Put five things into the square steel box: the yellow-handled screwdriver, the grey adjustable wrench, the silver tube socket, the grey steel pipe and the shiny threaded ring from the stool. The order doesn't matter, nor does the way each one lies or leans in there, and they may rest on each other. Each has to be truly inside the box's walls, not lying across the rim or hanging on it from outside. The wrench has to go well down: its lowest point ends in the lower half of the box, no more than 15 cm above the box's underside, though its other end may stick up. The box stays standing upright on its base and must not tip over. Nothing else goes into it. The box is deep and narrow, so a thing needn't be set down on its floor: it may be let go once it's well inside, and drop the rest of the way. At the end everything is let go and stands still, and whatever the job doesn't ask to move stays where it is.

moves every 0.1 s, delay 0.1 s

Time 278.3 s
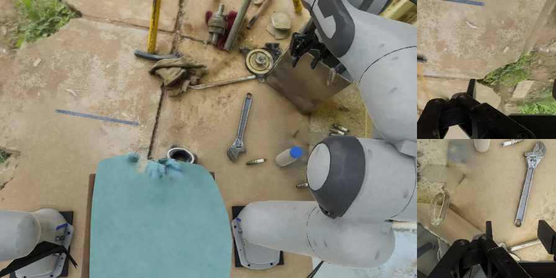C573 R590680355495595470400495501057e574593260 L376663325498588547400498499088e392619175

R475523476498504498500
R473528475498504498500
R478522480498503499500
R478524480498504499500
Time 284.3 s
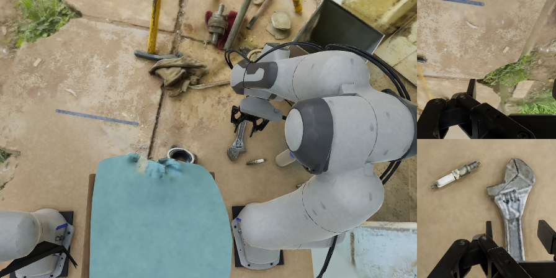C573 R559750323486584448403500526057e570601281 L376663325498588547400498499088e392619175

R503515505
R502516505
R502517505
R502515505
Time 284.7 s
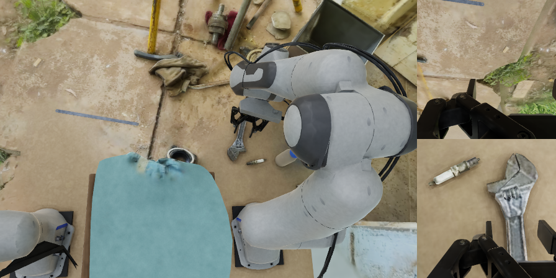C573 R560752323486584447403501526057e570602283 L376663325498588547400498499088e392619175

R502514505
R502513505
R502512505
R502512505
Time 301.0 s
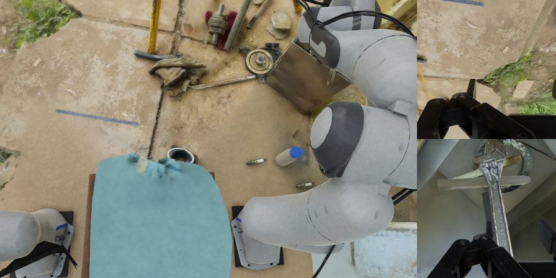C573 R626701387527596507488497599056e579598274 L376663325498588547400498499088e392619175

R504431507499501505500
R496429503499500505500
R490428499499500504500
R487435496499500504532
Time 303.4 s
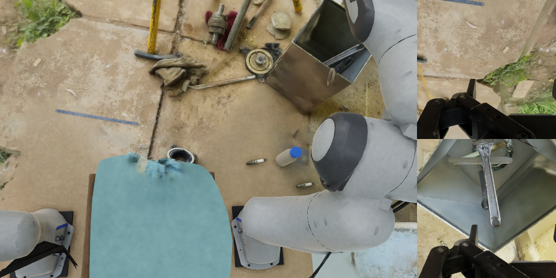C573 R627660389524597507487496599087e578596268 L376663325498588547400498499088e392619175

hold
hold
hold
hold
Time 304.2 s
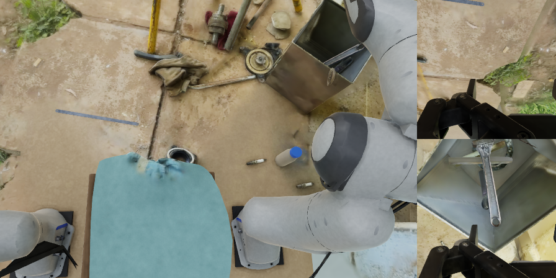C573 R627660389524597507487496599087e578596268 L376663325498588547400498499088e392619175

done
